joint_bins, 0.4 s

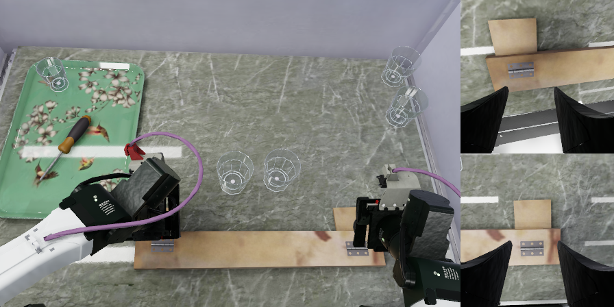R joints -9 41 32 -38 -3 -8, 212 -332 111, 68 -4 -73, 0 -100 6, 62. L joints -45 78 56 -45 -6 -45, 201 98 108, 35 -19 -92, -1 -98 20, 61. Camera -5 3 856, 45 -5 -89, -1 -100 6

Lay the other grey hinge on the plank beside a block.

done
